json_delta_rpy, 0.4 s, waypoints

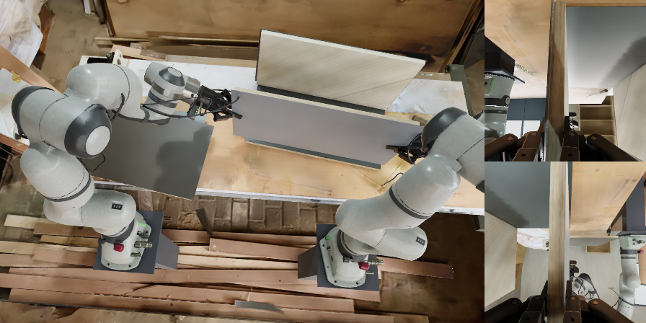R 338 -540 215, 14 96 -25, -99 15 -1, 20. L 418 18 221, -14 -89 -44, 99 -15 1, 20. Camera -193 -21 1274, 37 1 -93, 7 -100 2

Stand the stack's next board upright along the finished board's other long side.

{"right": {"position": {"x": -0.5, "y": -18.3, "z": -12.4}, "rotation": {"roll": 0.3, "pitch": 1.0, "yaw": 0.0}, "grip": 0.00}, "left": {"position": {"x": 3.7, "y": -18.4, "z": -5.8}, "rotation": {"roll": -0.6, "pitch": 1.2, "yaw": 0.0}, "grip": 0.00}}
